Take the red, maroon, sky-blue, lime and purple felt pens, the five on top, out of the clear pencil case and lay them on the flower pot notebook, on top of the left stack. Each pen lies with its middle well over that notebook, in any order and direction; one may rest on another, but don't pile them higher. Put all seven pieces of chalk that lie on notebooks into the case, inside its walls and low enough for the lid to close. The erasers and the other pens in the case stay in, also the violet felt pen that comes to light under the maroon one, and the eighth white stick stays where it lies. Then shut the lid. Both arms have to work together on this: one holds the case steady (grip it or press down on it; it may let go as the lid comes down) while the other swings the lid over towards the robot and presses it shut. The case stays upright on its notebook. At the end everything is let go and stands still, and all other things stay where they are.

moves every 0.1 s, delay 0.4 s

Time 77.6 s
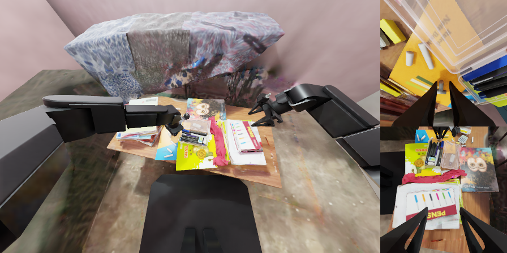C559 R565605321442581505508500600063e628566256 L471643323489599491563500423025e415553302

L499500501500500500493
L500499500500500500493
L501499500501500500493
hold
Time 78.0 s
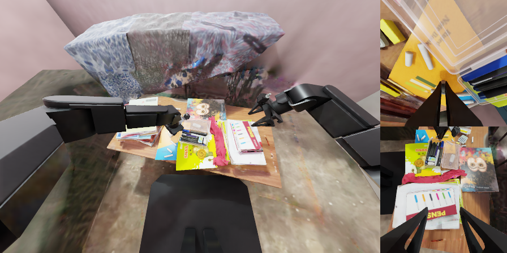C559 R565605321442581505508500600063e628566256 L471643323490599491563500423007e415553302

hold
hold
hold
L501497501
L502493503
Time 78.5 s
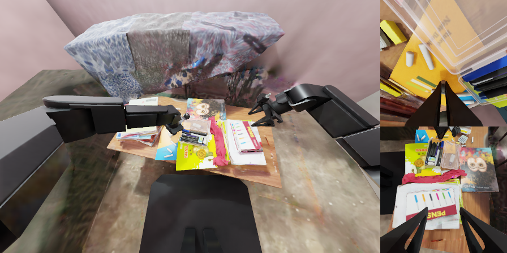C559 R565605321442581505508500600063e628566256 L471643324489599492563500423007e415553302

L503489505
L505485507
L505475506
L504464508
L510465505501508498493e499470511
L512473501501515498493e505471513
L515485496502529501493
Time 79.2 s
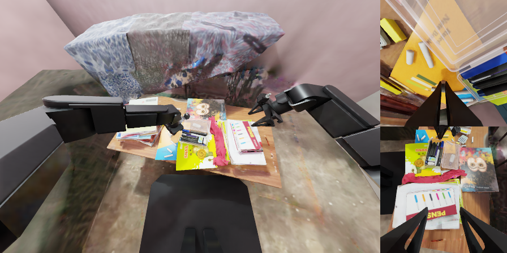C559 R565605321442581505508500600063e628566256 L471640323487599490563501423007e415551303

L524493489501539501493
L530497487501541501493
L532494491501539500493
L522496494501532500493
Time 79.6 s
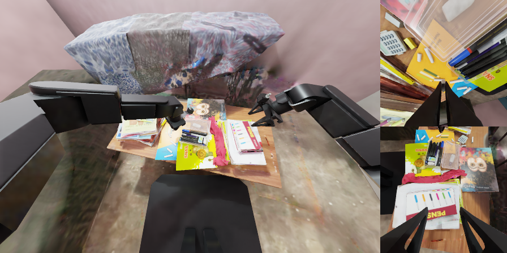C559 R565605321442581505508500600063e628566256 L476630324489599493546499411007e418544306

L515499498502525501493
L507506501502514502493
L505510502502506501493
L500512504
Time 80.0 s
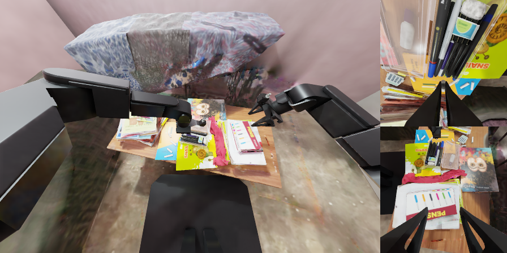C559 R565605321442581505508500600063e628566256 L488630318489599500493499400007e426541311

L496513505
L497511502
L498506500
L498501503500500502514
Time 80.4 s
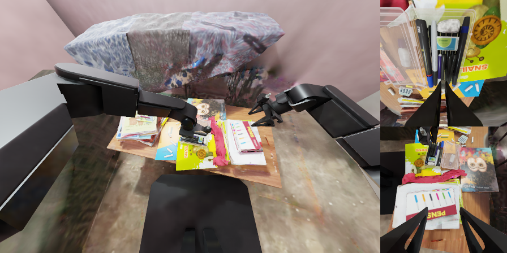C559 R565605321442581505508500600063e628566256 L491631317490599503479501402007e431540313

L498499505500500502506
L498494506
L498488507e496494500
L491486500500504499513e486492498
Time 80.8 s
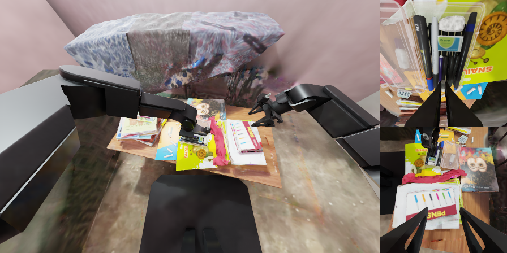C559 R565605321442581505508500600063e628566256 L491634317489599503479501402008e432541313

L486486494500508496513
L469490481499514496508
L457493473499518496500
L452496465498520496500
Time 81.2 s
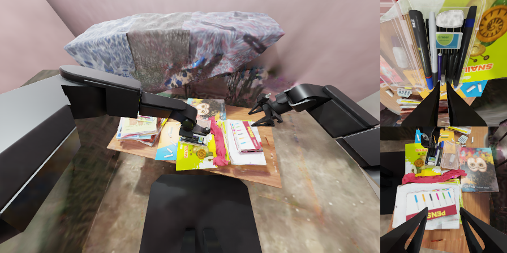C559 R565605321442581505508500600063e628566256 L491632317488599502476499403017e429541312

L454497462497520496500
L464501470497517496500e461500477
L472506477498513497500e469506479
L485513486498504497500
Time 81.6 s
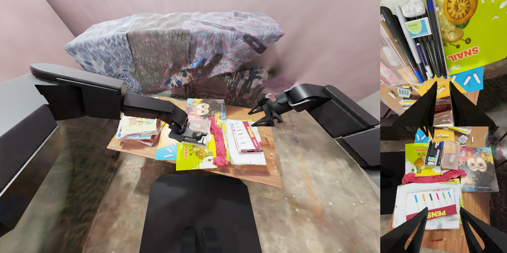C559 R565605321442581505508500600063e628566256 L481631310495600503457501410025e420538309

L493514489
L496513498
L496512500
L496511501
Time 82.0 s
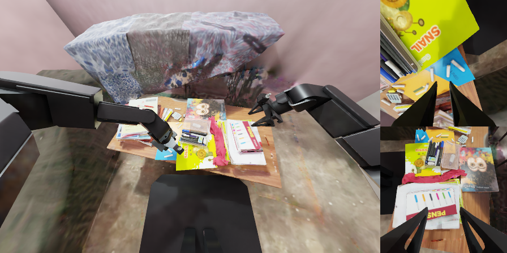C559 R565605321442581505508500600063e628566256 L467634299501600500438501422025e406538302

L495511503e499510496
L495508503e498508496
L497504503
L496500506
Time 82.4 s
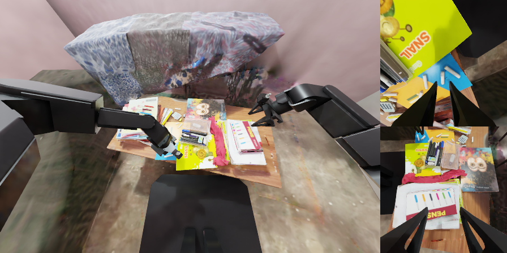C559 R565605321442581505508500600063e628566256 L467636297503600500437501423025e406541301

L496500505
L496500505
L497500505
L498500505
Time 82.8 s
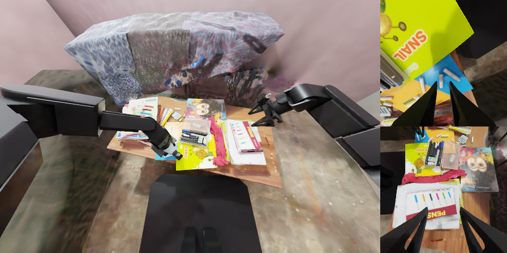C559 R565605321442581505508500600063e628566256 L467639297502600499437501422025e405544300

L499500504
L499500502
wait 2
L499503501
L498507500
